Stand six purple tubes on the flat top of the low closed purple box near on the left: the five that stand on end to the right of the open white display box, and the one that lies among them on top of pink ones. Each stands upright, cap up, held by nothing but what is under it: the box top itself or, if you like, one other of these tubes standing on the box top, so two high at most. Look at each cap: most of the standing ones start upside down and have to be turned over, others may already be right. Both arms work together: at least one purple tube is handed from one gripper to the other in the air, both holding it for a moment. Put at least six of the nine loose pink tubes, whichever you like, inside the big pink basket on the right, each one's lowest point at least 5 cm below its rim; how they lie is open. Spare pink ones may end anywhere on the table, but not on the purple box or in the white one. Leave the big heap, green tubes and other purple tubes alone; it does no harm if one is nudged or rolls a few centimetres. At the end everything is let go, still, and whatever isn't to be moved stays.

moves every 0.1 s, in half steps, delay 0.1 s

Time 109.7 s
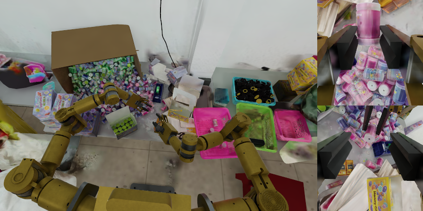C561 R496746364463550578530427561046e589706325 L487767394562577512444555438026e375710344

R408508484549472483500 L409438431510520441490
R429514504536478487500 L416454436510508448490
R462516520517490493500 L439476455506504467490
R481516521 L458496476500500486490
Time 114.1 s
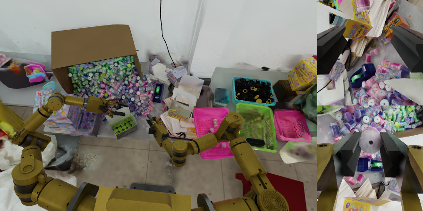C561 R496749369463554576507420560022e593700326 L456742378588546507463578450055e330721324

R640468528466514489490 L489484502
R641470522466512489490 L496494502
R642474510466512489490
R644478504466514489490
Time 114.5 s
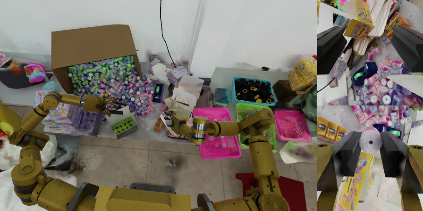C561 R525745371474575560505439579022e613689328 L454740378588546508463578450055e329720323

R641482492465514490490
R639486480464514492490
R632494469467512494490
R631502460469512495490
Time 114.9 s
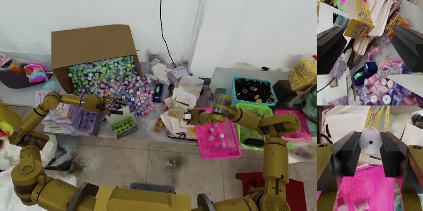C561 R553744365484590540508461592022e631683323 L454740378588546508463578450055e329720323

R627512445471510496490
R621518436471508499490
R610534428473506503490e593532448
R602546425478506507490e595540438
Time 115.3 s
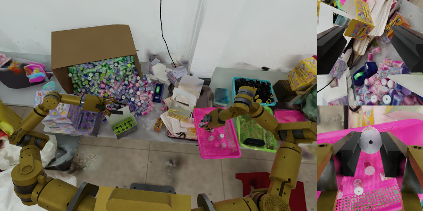C561 R577747351486597520512481598022e648685314 L454740378588546508463578450055e329720323

R593568421480502508490
R583584421483500507490
R565600436485500507490
R550610450485500507490
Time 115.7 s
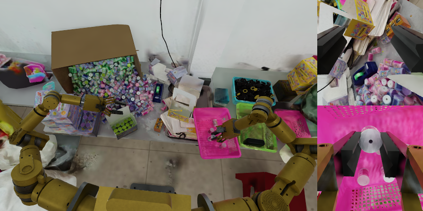C561 R592763337479597509510493599022e666693300 L454740378588546508463578450055e329720323

R533598464489500505490
R521582478493500503490
R511558488
R507540493
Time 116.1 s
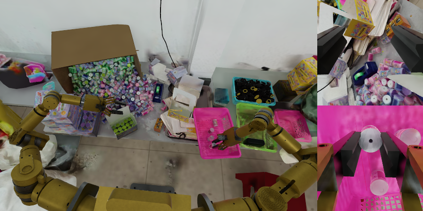C561 R596780332476597504509499600022e673697291 L454740378588546508463578450055e329720323

R502520497498500499514
R501506496498500499512
R500500500500500500511
hold
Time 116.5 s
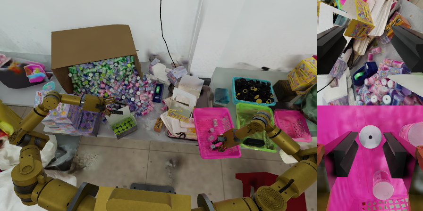C561 R596782332476597503509499600032e673698290 L454740378588546508463578450055e329720323

hold
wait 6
R498488499
R498476499
R500454503
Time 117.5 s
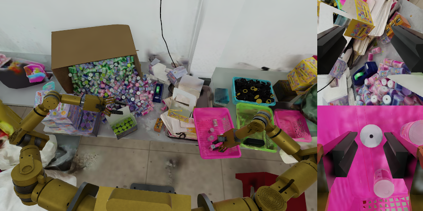C561 R597780331477597503510499600032e673697290 L454740378588546508463578450055e329720323

R500436503
R498410506502500501523
R498394506502500501523
R496400509503500500515
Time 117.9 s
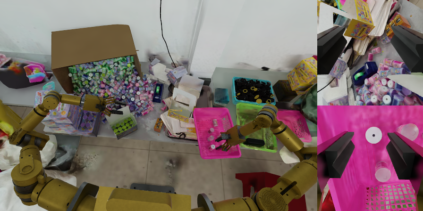C561 R597764330477597502510500600053e671693293 L454740378588546508463578450055e329720323

R494408508
R494434508
R495458507
R499482502
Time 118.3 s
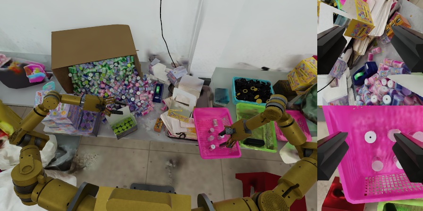C561 R597750331477597503510499600054e668689297 L454740378588546508463578450055e329720323

R499494502
hold
hold
hold
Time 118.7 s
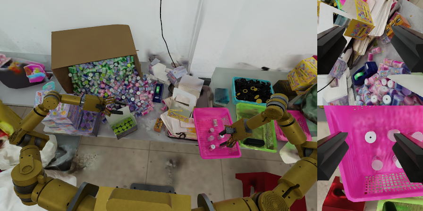C561 R597749331477597503510499600054e668688298 L454740378588546508463578450055e329720323

hold
hold
hold
hold
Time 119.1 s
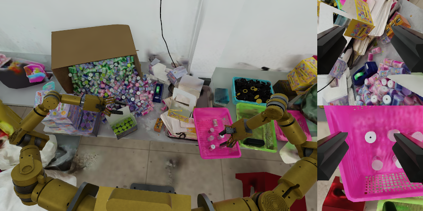C561 R597749331477597503510499600054e668688298 L454740378588546508463578450055e329720323

hold
hold
hold
hold
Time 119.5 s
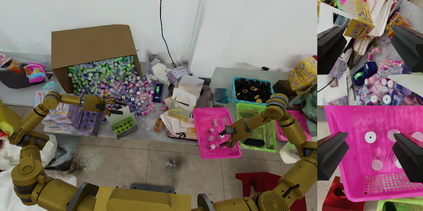C561 R597749331477597503510499600054e668688298 L454740378588546508463578450055e329720323

hold
hold
hold
hold
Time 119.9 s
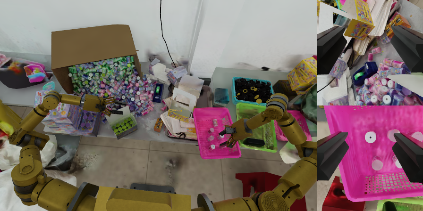C561 R597749331477597503510499600054e668688298 L454740378588546508463578450055e329720323

done
